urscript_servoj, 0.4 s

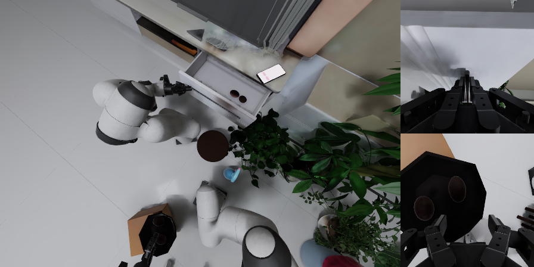R joints 30 -38 29 -148 1 99 -4, -292 -283 125, 20 30 -93, 52 77 36, 63. L joints -35 26 -107 -162 -42 90 8, 127 475 101, 96 -26 -3, 3 2 100, 8. Camera 33 -1 825, 9 22 -97, 94 -33 1
servoj([0.5254, -0.6666, 0.5004, -2.5893, 0.0208, 1.7331, -0.0722]) # right
rq_move(67) # right
servoj([-0.6152, 0.4521, -1.8742, -2.8228, -0.7398, 1.5795, 0.1370]) # left
rq_move(232) # left

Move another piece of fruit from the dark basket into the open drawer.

servoj([0.5487, -0.5943, 0.5531, -2.6573, -0.0234, 1.8695, -0.1056]) # right
servoj([-0.6203, 0.4481, -1.8683, -2.8251, -0.7282, 1.5692, 0.1430]) # left
rq_move(255) # left
